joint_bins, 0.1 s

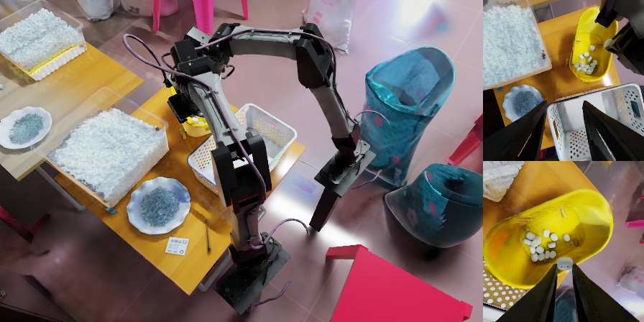R joints 20 122 110 -58 5 -24, 469 -72 148, 35 4 -94, 65 -73 21, 20. L joints -25 97 97 -65 -6 -12, 368 78 244, 41 -8 -91, -20 -98 -1, 49. Camera -156 429 961, 36 -39 -84, -74 -68 0

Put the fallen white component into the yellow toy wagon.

128 130 128 128 128 128 52 128 128 128 128 128 128 140
